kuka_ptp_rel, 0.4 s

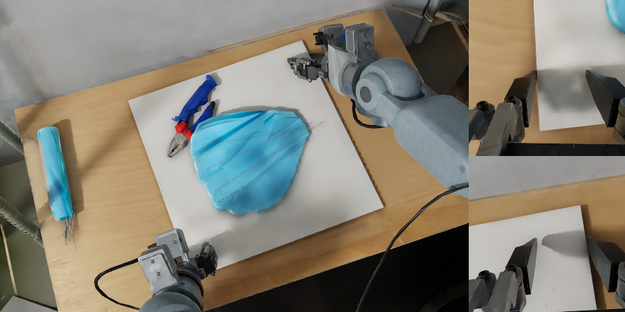R joints -4 54 -45 53 91 -25 7, 763 -257 15, 67 21 -71, 9 -97 -21, 48. L joints 34 -51 33 -115 -101 14 -68, 442 45 18, 53 -19 -83, 5 -97 25, 47. Camera 166 46 1143, 35 -10 -93, -27 -96 0

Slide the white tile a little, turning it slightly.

R: PTP_REL {A1 1.04, A2 0.80, A3 -1.41, A4 -1.69, A5 -2.29, A6 -0.32, A7 -4.08}
R: GRIP(46.2)
L: PTP_REL {A1 1.57, A2 -1.80, A3 0.28, A4 -1.20, A5 1.03, A6 -3.64, A7 -2.94}
L: GRIP(45.9)
